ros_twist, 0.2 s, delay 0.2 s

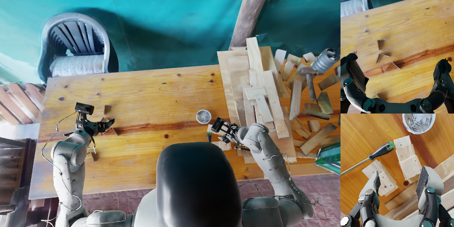R 387 -258 112, 39 33 -86, 80 -59 13, 68. L 457 337 288, 79 -24 -57, -29 -96 1, 120. Camera 79 30 1180, 38 -2 -92, -8 -100 -2

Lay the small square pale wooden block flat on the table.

right_twist: {linear: {x: -0.046, y: -0.015, z: -0.023}, angular: {x: -0.30, y: 0.23, z: 0.59}}
right_gripper: {position: 0.066}
left_twist: {linear: {x: 0.000, y: 0.000, z: 0.000}, angular: {x: 0.00, y: 0.00, z: 0.00}}
left_gripper: {position: 0.120}
